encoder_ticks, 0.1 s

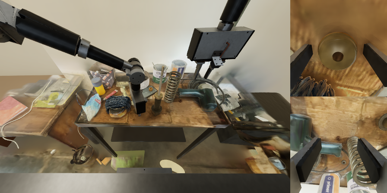R joints 38 67 -10 -84 124 100 -123, 475 -229 257, -1 -1 -100, -8 100 -1, 39. L joints -38 96 33 -96 -131 57 -6, 474 39 12, 0 0 -100, -95 -31 0, 57. Torso joints 552. Base. Head 0 48. Camera 144 -2 496, 67 0 -74, 0 -100 0
2479,2814,1936,1092,3459,3185,643,39,1621,3141,2421,957,556,2696,1979,57,552,0,0,2048,2048,2594

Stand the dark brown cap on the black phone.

2479,2814,1936,1092,3459,3185,643,39,1621,3141,2421,957,556,2697,1979,54,552,0,0,2048,2048,2594
